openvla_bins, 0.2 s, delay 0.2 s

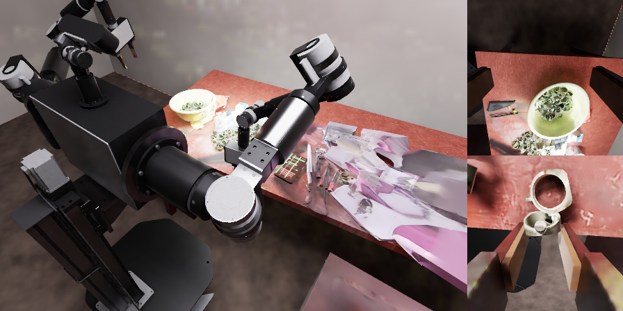R 37 89 1125, 0 71 70, 90 30 -31, 24. L -480 -440 1242, 9 56 82, 39 -78 49, 74. Camera 872, 0 -71 -70

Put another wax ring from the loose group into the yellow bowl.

125 120 115 128 128 128 0 128 128 128 128 128 128 253
